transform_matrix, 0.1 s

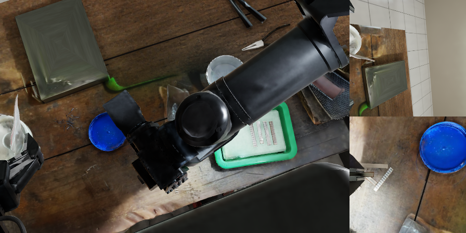R 245 10 42, 0 -1 -100, 26 -97 1, 5. L 354 237 224, 81 -9 -58, -13 -99 -3, 107. Camera 147 20 853, 23 -9 -97, -35 -94 0
right matrix: 0.965 0.261 0.002 0.245 0.261 -0.965 -0.006 0.010 0.001 0.006 -1.000 0.042; gripper: 0.005
left matrix: 0.574 -0.128 0.809 0.354 -0.098 -0.991 -0.087 0.237 0.813 -0.029 -0.582 0.224; gripper: 0.107

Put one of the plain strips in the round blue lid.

right matrix: 0.966 0.258 0.005 0.248 0.258 -0.966 -0.002 0.011 0.004 0.004 -1.000 0.047; gripper: 0.000
